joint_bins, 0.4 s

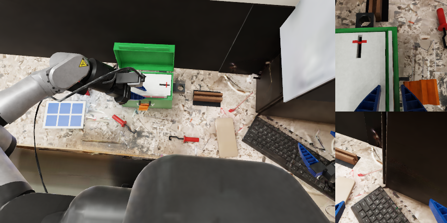R joints 47 -38 -48 -125 75 -59 33, 242 -414 268, 74 32 -59, 41 -91 2, 102. L joints -48 64 -55 -88 -70 -54 -18, 389 133 151, 2 -64 -77, -100 -4 0, 25. Camera 125 17 914, 26 2 -97, 8 -100 0

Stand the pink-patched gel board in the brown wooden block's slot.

128 128 128 128 128 128 128 255 129 124 127 132 126 129 130 60
